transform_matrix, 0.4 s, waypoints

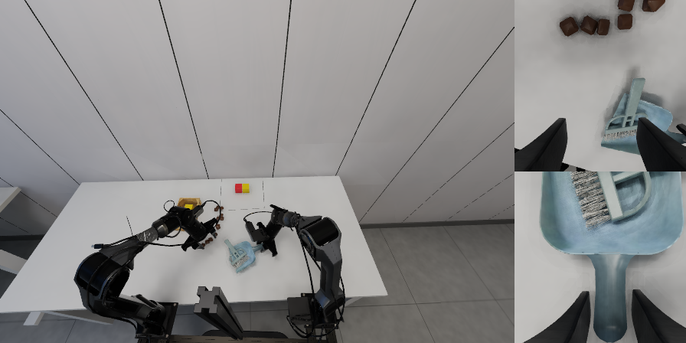R 247 -95 40, -16 34 -93, 93 37 -2, 33. L 244 133 139, 1 -23 -97, 63 -75 18, 56. Camera -119 -59 967, 67 -3 -74, -4 -100 0
right matrix: -0.341 0.927 -0.156 0.247 0.863 0.375 0.338 -0.095 0.372 -0.019 -0.928 0.040; gripper: 0.033
left matrix: 0.773 0.634 0.012 0.244 0.620 -0.751 -0.229 0.133 -0.136 0.185 -0.973 0.139; gripper: 0.056

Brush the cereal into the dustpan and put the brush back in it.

right matrix: -0.433 0.885 -0.170 0.256 0.820 0.465 0.335 -0.072 0.375 0.006 -0.927 0.046; gripper: 0.000
left matrix: 0.733 0.680 -0.027 0.246 0.658 -0.718 -0.228 0.118 -0.174 0.149 -0.973 0.122
